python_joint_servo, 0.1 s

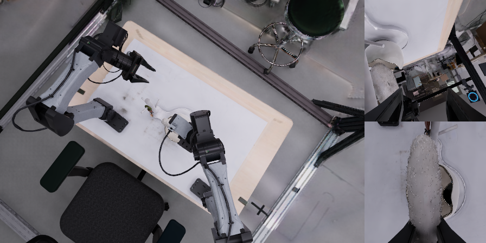R joints 51 82 76 -64 -21 -38, 149 -28 200, -7 48 -88, 100 8 -4, 17. L joints 7 69 62 -67 50 -83, 241 211 222, 28 -73 -62, 93 3 37, 50. Camera 115 -56 1008, 8 7 -99, 62 -79 0
right.servo_j([0.899, 1.425, 1.327, -1.110, -0.359, -0.672])
right.gripper.move(0.017)
left.servo_j([0.117, 1.198, 1.089, -1.171, 0.865, -1.445])
left.gripper.move(0.050)

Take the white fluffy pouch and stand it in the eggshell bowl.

right.servo_j([0.900, 1.411, 1.284, -1.057, -0.353, -0.673])
right.gripper.move(0.011)
